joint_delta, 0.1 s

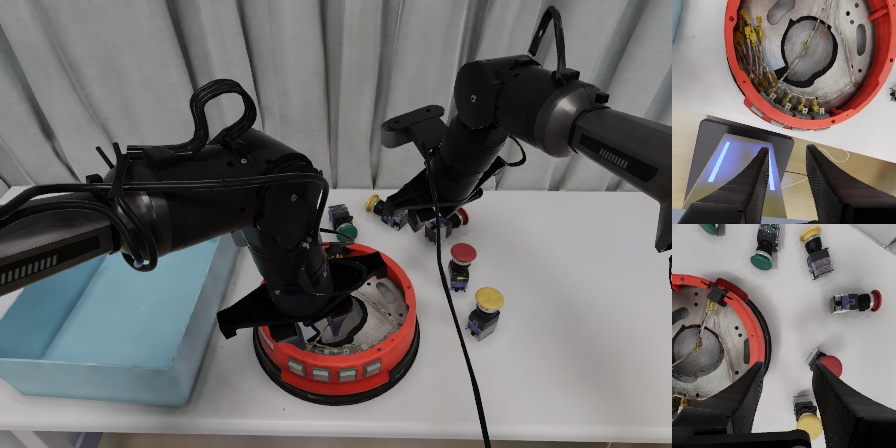R joints 18 118 -103 1 61 -11, 461 -140 161, 31 11 -94, 47 -88 5, 41. L joints -45 108 -88 -1 66 -65, 286 6 152, 13 -13 -98, 32 -93 16, 29. Camera -2 -16 552, 75 0 -66, -1 -100 -1

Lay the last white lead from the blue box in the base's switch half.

done
